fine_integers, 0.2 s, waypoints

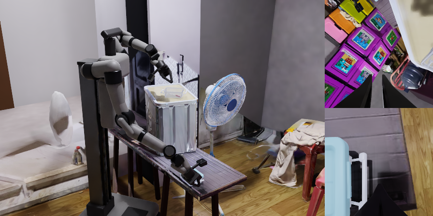R 546 -143 28, 41 39 -82, 75 -66 6, 0. L 273 192 478, 67 -36 -65, -6 85 -52, 13. Camera 890 -1583 993, -33 88 -34, 94 35 0
54620,-14274,2833,-25646,-11854,-8395,0,27270,19215,47756,-3183,23494,-6327,1310

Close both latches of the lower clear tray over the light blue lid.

54158,-13608,2989,-25579,-11804,-8315,0,31538,13828,47296,-3563,23882,-5640,1106
